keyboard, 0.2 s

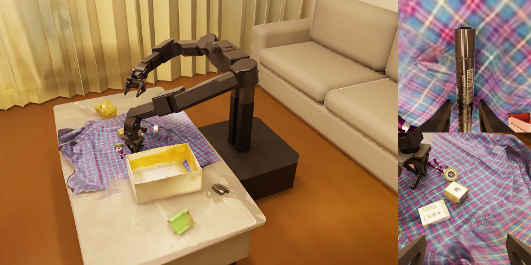R -393 1017 1881, -29 50 -81, -94 0 34, 76. L -343 1188 1560, -1 100 0, 86 1 -51, 27. Base. Camera 1200, 0 56 83, 100 0 0

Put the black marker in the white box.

L> w1 x10
